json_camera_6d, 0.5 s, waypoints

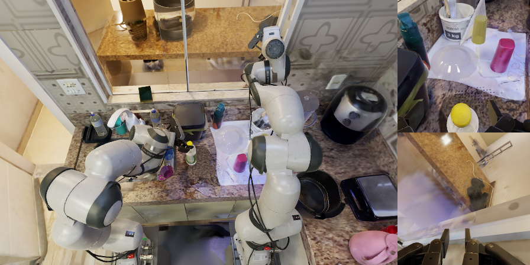R 361 -437 1135, 22 -37 90, 59 -68 -43, 27. L -49 45 1199, 68 12 72, 38 79 -49, 89. Camera 1456, -1 -54 -84
{"right": {"position": [0.361, -0.437, 1.135], "rotation": [-0.773, -0.630, -0.070, 0.594, -0.682, -0.428], "gripper": 0.027}, "left": {"position": [-0.049, 0.045, 1.199], "rotation": [0.624, -0.607, -0.493, 0.378, 0.786, -0.489], "gripper": 0.089}}

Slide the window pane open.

{"right": {"position": [0.362, -0.452, 1.142], "rotation": [-0.771, -0.632, -0.075, 0.595, -0.675, -0.436], "gripper": 0.026}, "left": {"position": [-0.084, -0.034, 1.175], "rotation": [0.634, -0.646, -0.425, 0.435, 0.752, -0.495], "gripper": 0.089}}
